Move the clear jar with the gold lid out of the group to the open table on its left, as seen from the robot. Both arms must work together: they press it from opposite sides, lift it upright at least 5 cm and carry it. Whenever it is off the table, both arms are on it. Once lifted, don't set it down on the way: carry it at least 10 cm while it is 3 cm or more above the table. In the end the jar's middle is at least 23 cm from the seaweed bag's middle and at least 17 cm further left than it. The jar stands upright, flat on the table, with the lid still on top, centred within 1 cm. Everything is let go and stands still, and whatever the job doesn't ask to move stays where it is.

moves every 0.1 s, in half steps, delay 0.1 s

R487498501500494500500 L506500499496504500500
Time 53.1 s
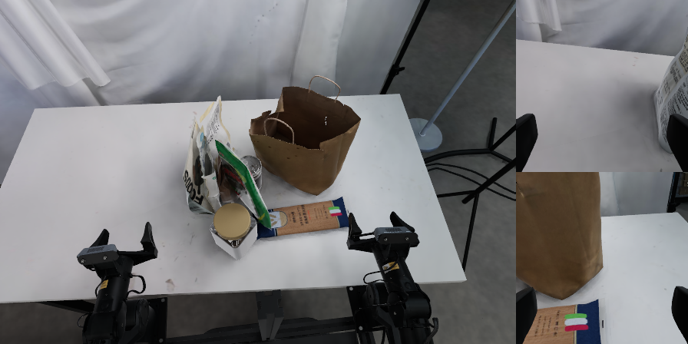C560 R564683328490531595599506508100 L412683320492525596599496509100

R477496503499486503500 L511498500491508500500
R451488504500472504500 L522500501482514499500
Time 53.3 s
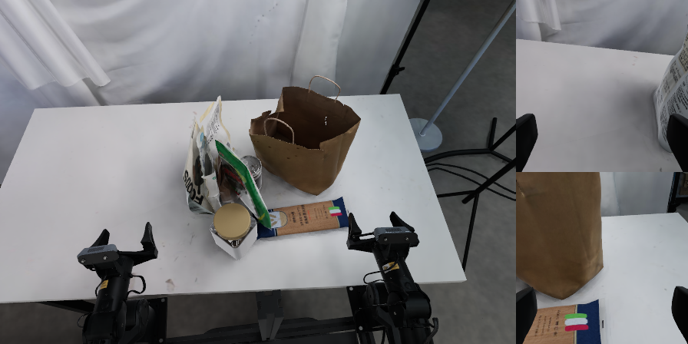C560 R562684327488531594599506511100 L412683320494527596600496508100

R431480506502462506500 L529500501473520499500
R418470503505456507494 L533506501470524502500
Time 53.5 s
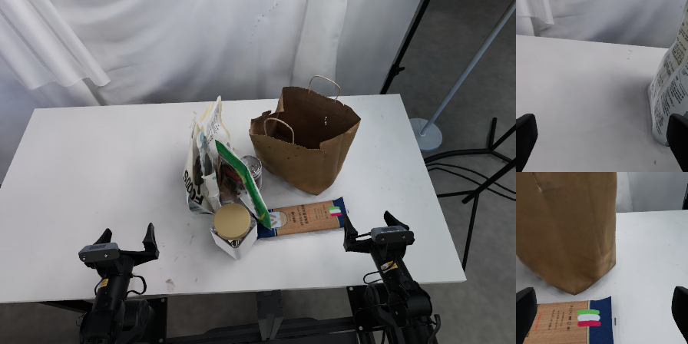C560 R557684327477533592597508521100 L415683320499533595600496503100

R413462501506454508494 L535512500467524505500
R411460495505454511493 L534516503469524509500
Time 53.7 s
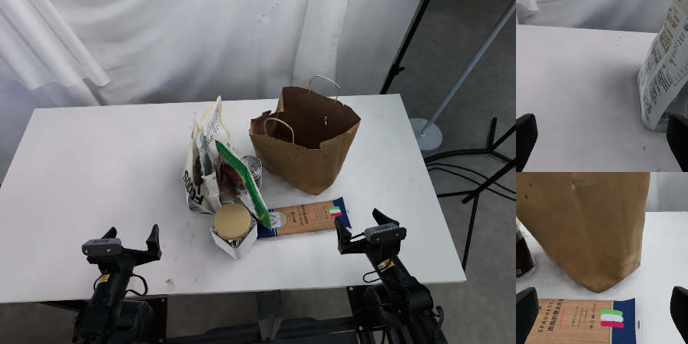C560 R550683327465532588594510534095 L418684320505541591600497496100

R410460493505456511495 L534516503472524512500
R439466496505470507500 L523510503482518510500
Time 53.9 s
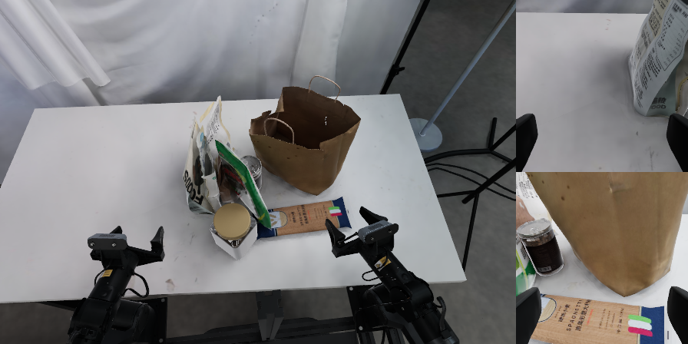C560 R542681326452531582588513546091 L421686320510549587599499489100

R438468492505470507495 L525510502483518512500
R430470489503468507500 L530510504485520515500
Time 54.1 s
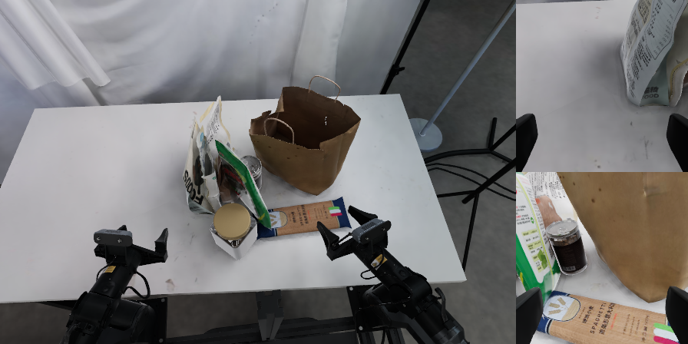C560 R538680325446531578584513553089 L423687320512553584599501484100

R436472489503472507500 L528508503487518515500
R433472486502472506494 L529508502490518517500
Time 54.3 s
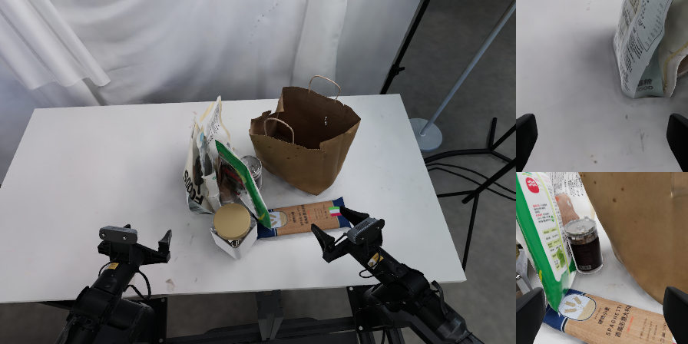C560 R532679323437530572577514562087 L426688320516557581597504478100

R427474482501470506495 L531508502491518519500
R427476482501472506500 L531508502493516518500
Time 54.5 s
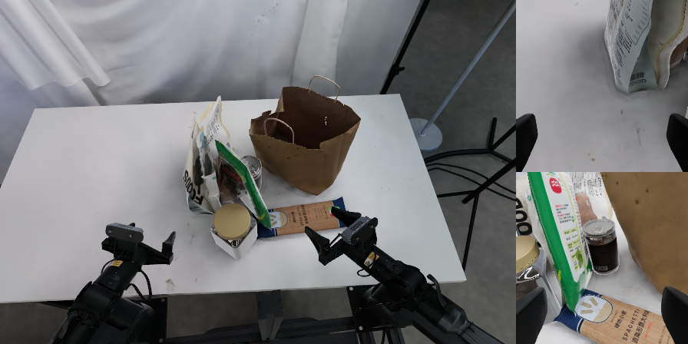C560 R527678322431531566572515568082 L428689320519560578595508471100

R425482478502474504492 L529504502496514517500
R422486475501474502492 L528502505499512518500
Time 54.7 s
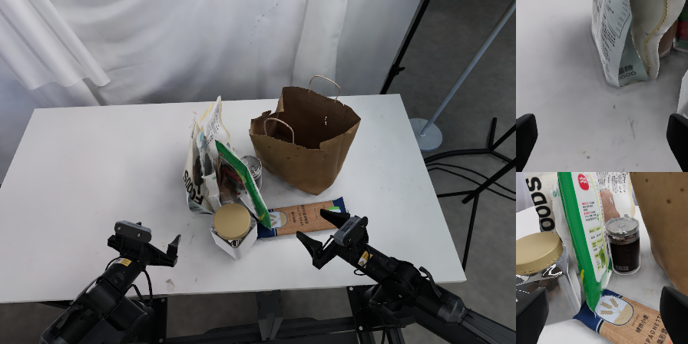C560 R521678319426531559566516574079 L431690319521563575593512465100

R416490471502474499500 L528502505501512517500
R440488482504484500500 L519500505501508513500
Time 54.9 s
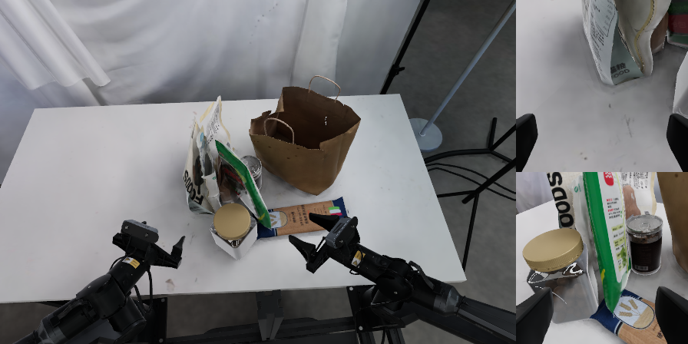C560 R514678316421532552558516579075 L434690320521564574591516461100

R443496484507490497491 L520500502501510513500
R439508481509492492491 L527500501501514513500
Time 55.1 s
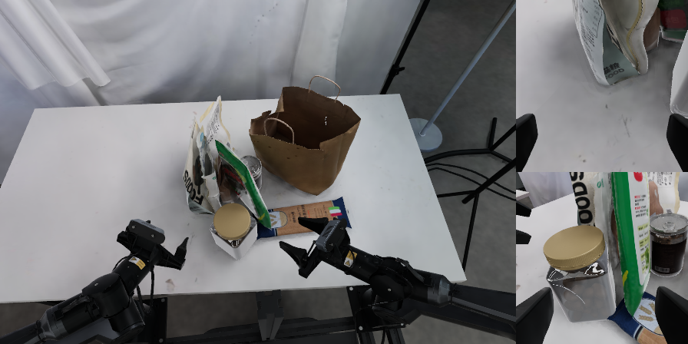C560 R510679314419533548555516582071 L435691320521564574589519458100

R428516475513490485495 L534500498503518516500
R449508487511494491500 L526498500503512512500
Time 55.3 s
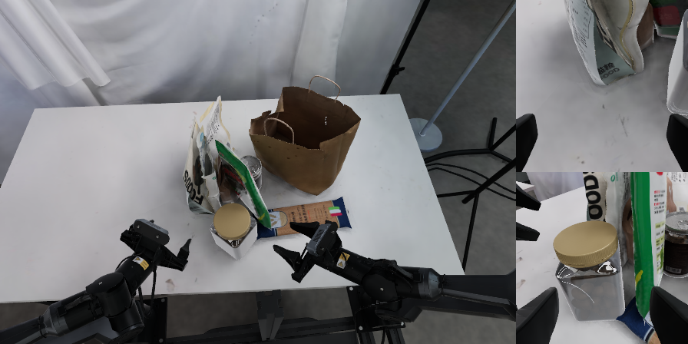C560 R504681311419536546553512584067 L438691319523565572586522453100

R454516489518498486492 L531498497506514513500
R457524491521500484492 L533500496506516515500
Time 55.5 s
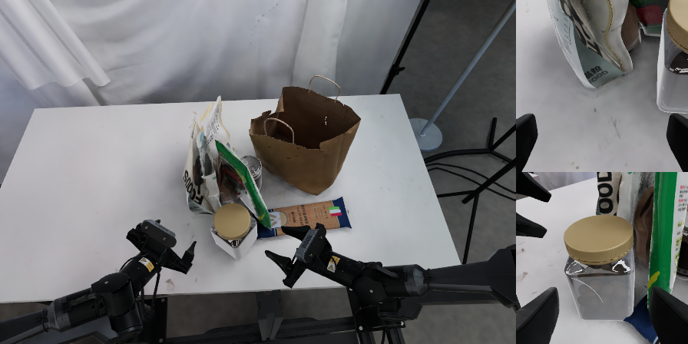C560 R501683310419537545551507586063 L441691319524565572583524450100

R458526490525502483500 L535500496506516515500
R469522498526506484494 L535498496508518514500
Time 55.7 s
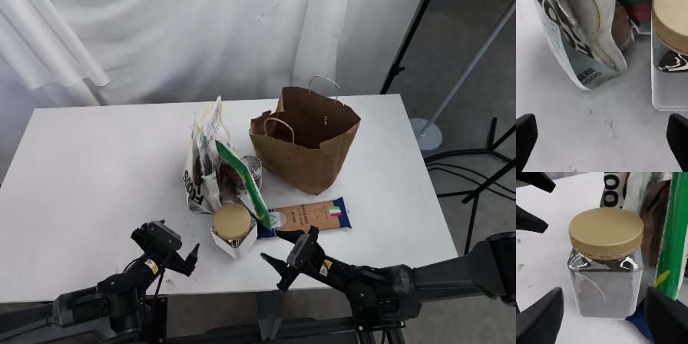C560 R497687309422540547551498586059 L444692318526566571578529445100

R477518503524506485494 L534496494509516511500
R485512506523508488500 L530496494509516511500
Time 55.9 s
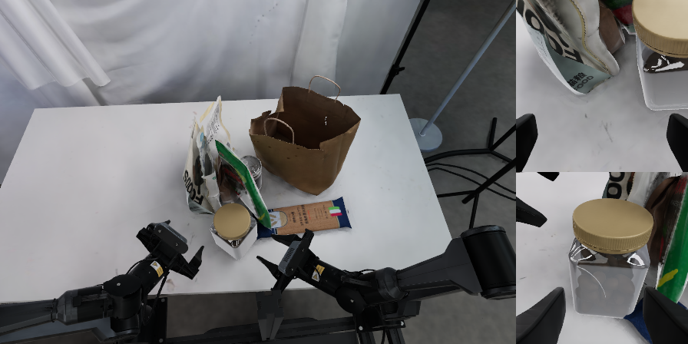C560 R495689308424541551552490585054 L447692317528565570574532441100

R487510506519506489500 L524496496508512509500
R489504505515506494500 L517496499507506506500
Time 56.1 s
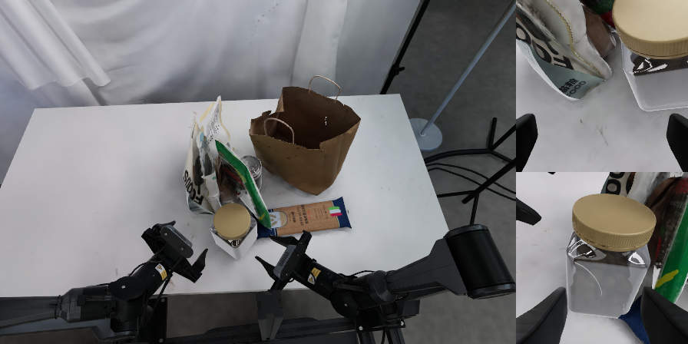C560 R495691309427542554552484584054 L450692316529565570571535438100

R491502504511504495500 L515494500506506504500
R493500505511504495500 L514494498506506504500
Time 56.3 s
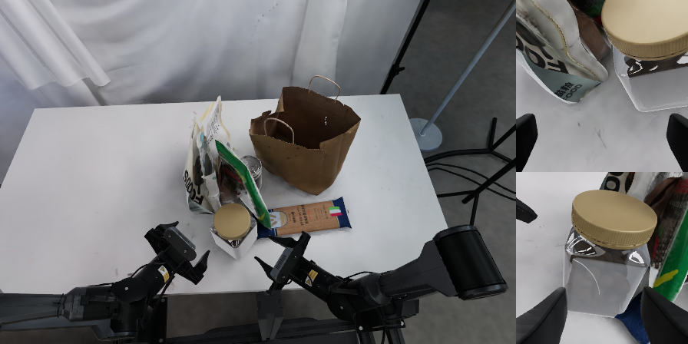C560 R494692309428542555553481583054 L451692316530564570569536437100

R493502505513504494500 L516494497507506506500
R493502505515504494500 L516496497507506506500
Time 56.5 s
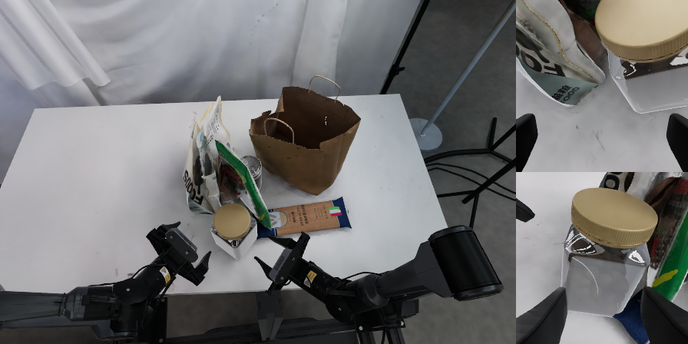C560 R494692309429542557553478582054 L452692315531564570567538436100

R493500505514504496500 L513494499507506506500
R495498504508504499500 L507494501506502504500
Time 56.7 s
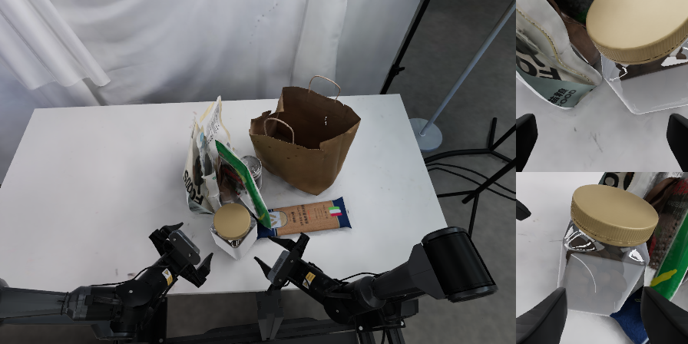C560 R494693309430541559553474581054 L453692315532564570565539435100

R495494504 L503494503
R494494502 L502494504
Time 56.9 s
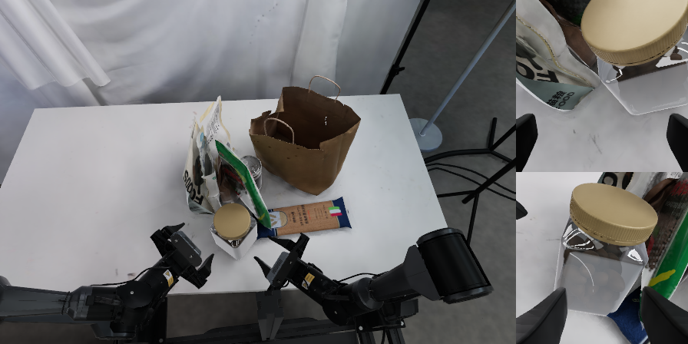C560 R494693309431541560553473580054 L454692314532564570564540435100

R494494502 L500494504
R494494501 L500494504
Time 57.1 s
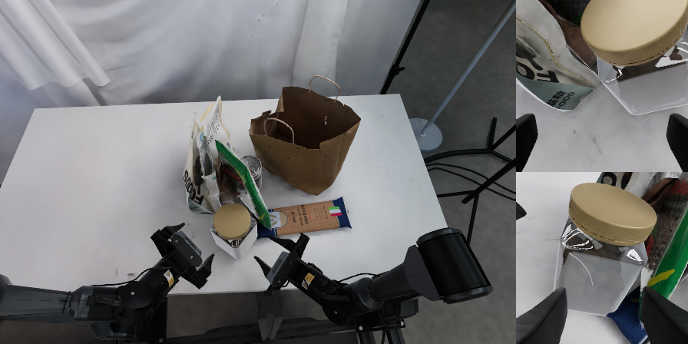C560 R494693309431541560553473580054 L454692314532563570564540435100

R494494501 L500496504
R494494501 L500496504
R494494502 L500496504
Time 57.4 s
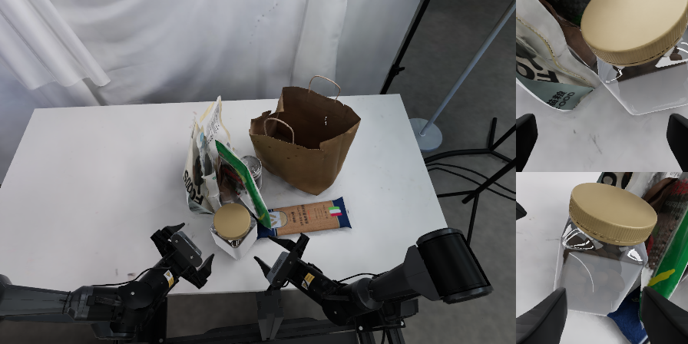C560 R494693309431541560553473580054 L454692314532563570564540435100

R494494502 L500496504
R496494502 L500496504
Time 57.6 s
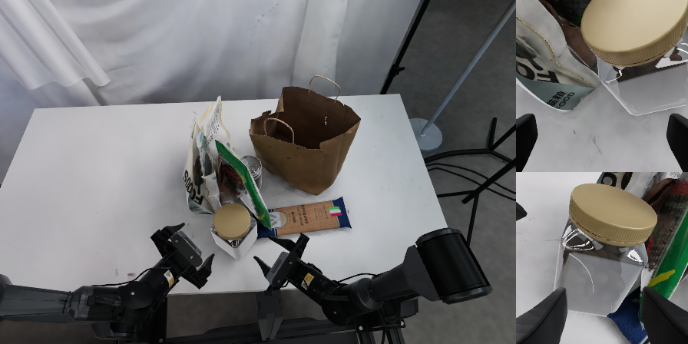C560 R494693309431541560554473580054 L454692314532563571564540435100

R496494502 L500496504
R496496502 L500496504
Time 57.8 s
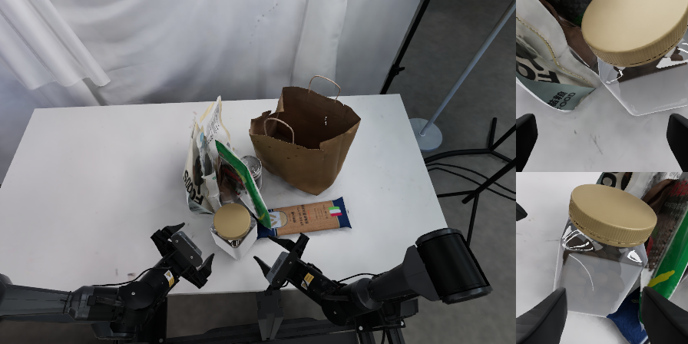C560 R494693309431541560554473580054 L454692314532563571564540435100

R496496502 L499496503
R496496502 L499496503
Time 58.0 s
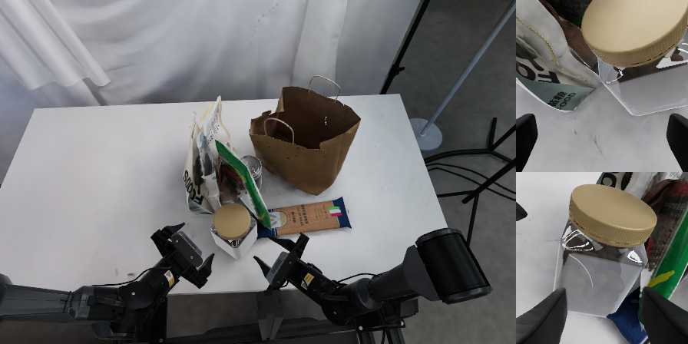C560 R494693309431541560554473580054 L454692315532563571564541435100

R496496502 L499496503
R496496502 L499496503
R498496501 L501496502
L501496502
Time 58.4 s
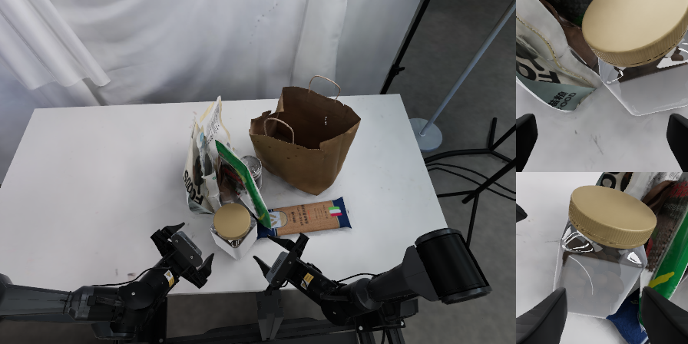C560 R494693309431540560554473580054 L454692314532563571564541435100

L502496504
L500496504
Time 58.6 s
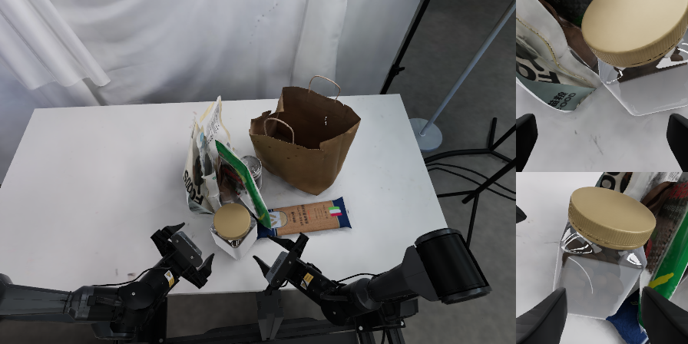C560 R494693309431540561554472580054 L454692314532563571564541435100

L499496503
L501496502
L501496502
L499496503
L499496503
R501502502494500502500 L502500504496504502500
R501504502489500505500 L502504504493508505500
R500510504476500510500 L509512500484520509500
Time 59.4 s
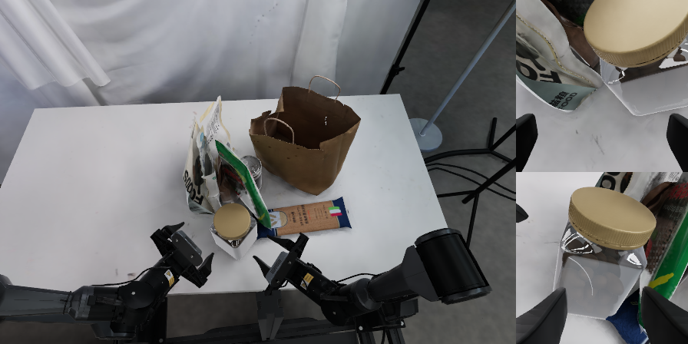C560 R494693310431540560554473580054 L453692316530564571564542435100

R501518506466500517500 L515520495479530511500
R501524506458498518500 L522526495474538511500
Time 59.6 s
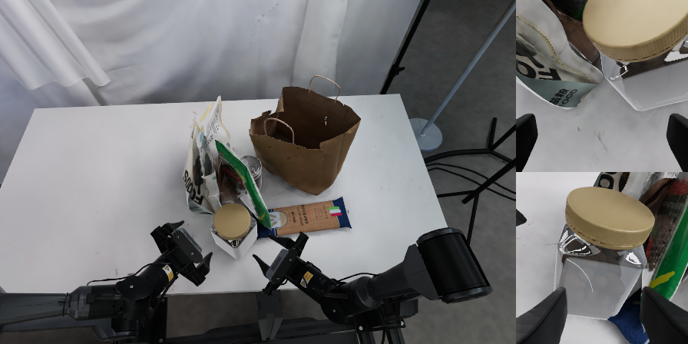C560 R493693311430541558556482581054 L453694316531569565558540430100

R502526506454498520500 L526530495472540512500
R499528507454498520500 L535536500474542509500
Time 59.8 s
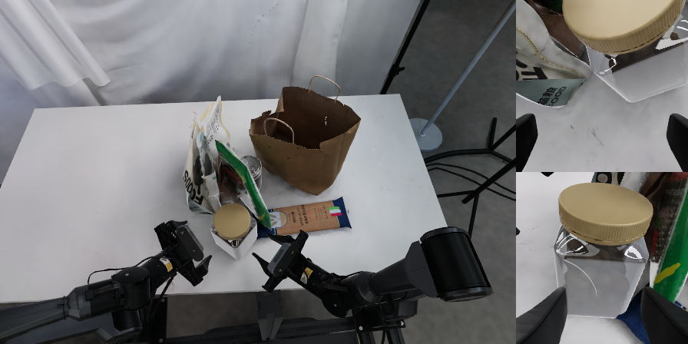C560 R493695312428544554557494582054 L453697315533576556549537421100

R494530507454498520500 L540544507474540511500
R482534514455498517500 L547554517477536508500
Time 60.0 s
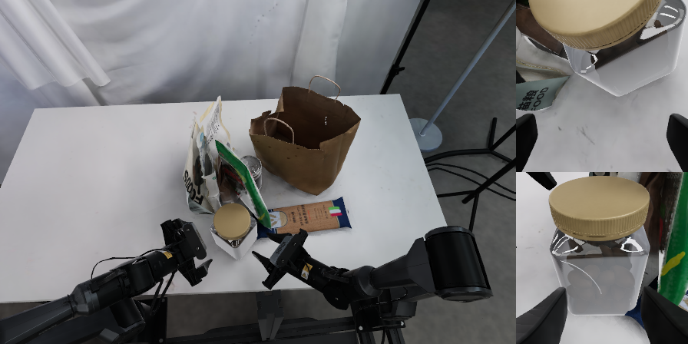C560 R493696313425544549558508581054 L456701315535582545538531413100

R476540515460496513500 L550554524485528505500
R479534511471496508500 L541538524492518501500
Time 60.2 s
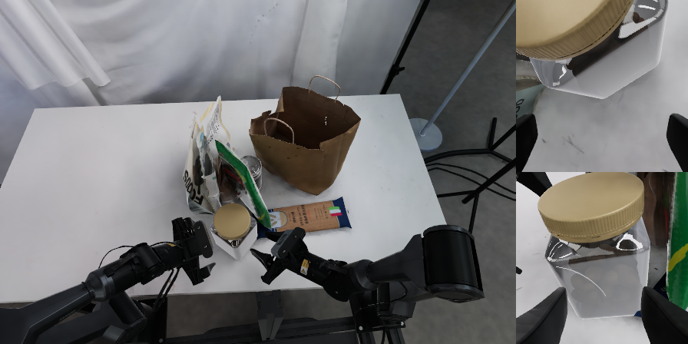C560 R491699315423546544557520580054 L459707315536587535529525408100

R478522510482496504500 L534524522499508498500
R477512512490498502500 L530514520
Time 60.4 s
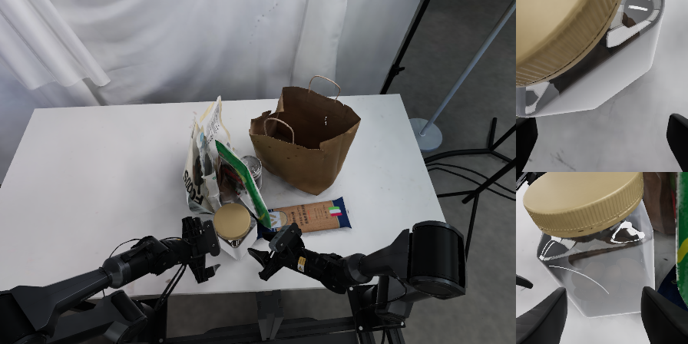C560 R489701316422548540556526579054 L462711316536588531524523406100

R478504514 L528506514503500497500
R481502512498500501500 L525498507
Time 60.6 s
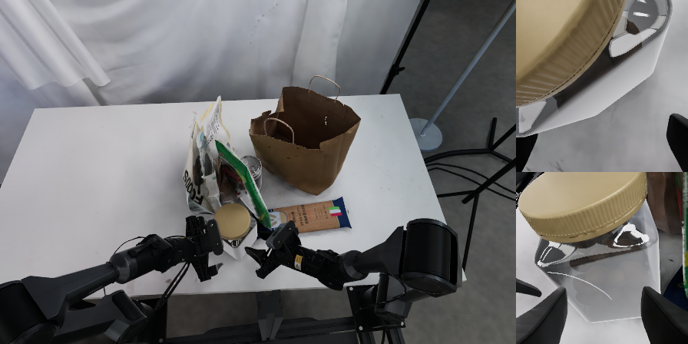C560 R487701317421547539555528579054 L463712317536588531525523406100

R485494511501500502500 L526490504507504495500
R487492510502500504500 L523488503509506496500
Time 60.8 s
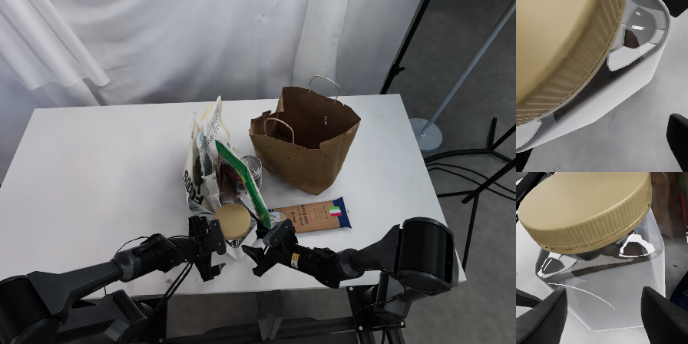C560 R486701318421546539555528579054 L465712317536588531524523406100

R487488510502500506500 L526486504509508496500
R487488510 L524488505509510496500
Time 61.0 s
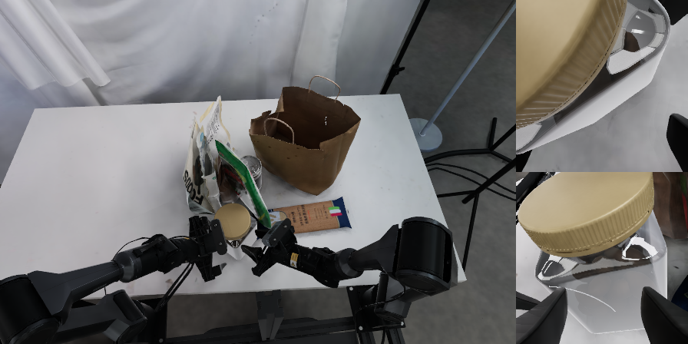C560 R486701317420547539555528579054 L465712317536588532526523406100

R484482513501500508500 L528484503509512496500
R480476515502500510500 L532482504510514493500
